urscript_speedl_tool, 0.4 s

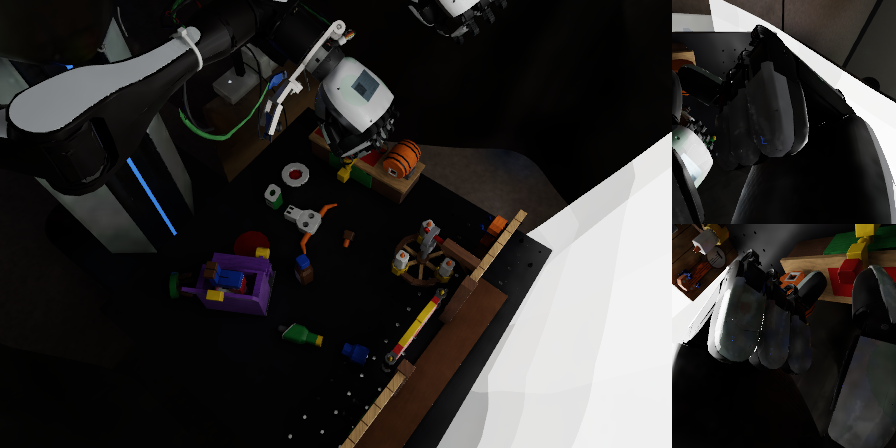R 18 567 446, 19 94 28, -80 -1 59, 22, tips 38 96 69, 40 48 74, 24 75 5, 40 72 -8, 55 71 -20. L 136 428 547, -18 98 10, 73 20 -65, 0, tips 19 -84 76, 18 -58 77, 14 -73 18, 31 -74 7, 48 -74 -3. Camera 665, 0 88 48, 100 0 0

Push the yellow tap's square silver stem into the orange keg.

speedl(in_tool([0.002, -0.001, 0.026, 0.01, -0.03, -0.08]), a=5) # right
rq_move(177) # right
set_thumb([0.000, 0.000, 0.000]) # right
set_index([0.000, 0.000, 0.000]) # right
set_middle([0.000, 0.000, 0.000]) # right
set_ring([0.000, 0.000, 0.000]) # right
set_little([0.000, 0.000, 0.000]) # right
speedl(in_tool([0.000, 0.000, 0.000, 0.00, 0.00, 0.00]), a=5) # left
rq_move(255) # left
set_thumb([0.000, 0.000, 0.000]) # left
set_index([0.000, 0.000, 0.000]) # left
set_middle([0.000, 0.000, 0.000]) # left
set_ring([0.000, 0.000, 0.000]) # left
set_little([0.000, 0.000, 0.000]) # left
